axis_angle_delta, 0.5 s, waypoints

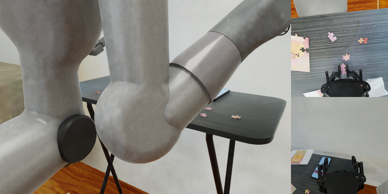R 459 -315 232, 92 28 -26, 29 -96 -2, 70. L 388 140 35, 0 1 -100, 4 100 1, 13. Camera -292 -451 238, 78 56 -28, 58 -82 0

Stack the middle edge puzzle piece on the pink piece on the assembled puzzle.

left position: -3.7 -12.7 -0.5; rotation: -0.01 0.00 1.00 35.8; gripper: 0.6
